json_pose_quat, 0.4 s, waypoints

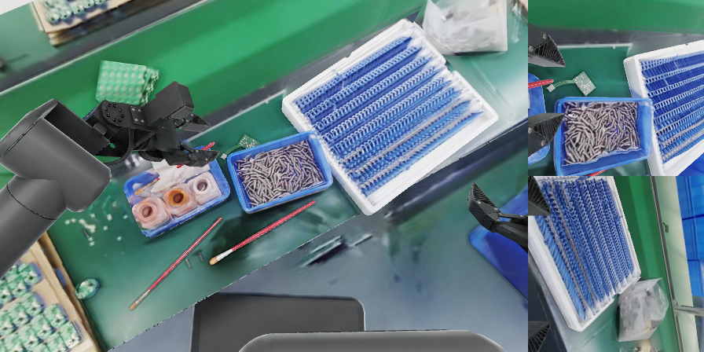R 369 -337 222, 78 20 -59, 24 -97 -1, 108. L 426 187 137, 26 -55 -79, -92 -40 -3, 56. Camera 161 56 854, 27 2 -96, 8 -100 0
{"right": {"position": [0.369, -0.337, 0.222], "rotation": [0.057, -0.885, -0.106, -0.449], "gripper": 0.108}, "left": {"position": [0.426, 0.187, 0.137], "rotation": [0.164, 0.790, -0.522, 0.275], "gripper": 0.056}}

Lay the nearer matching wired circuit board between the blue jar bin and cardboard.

{"left": {"position": [0.463, 0.152, 0.118], "rotation": [0.172, 0.747, -0.599, 0.232], "gripper": 0.050}}
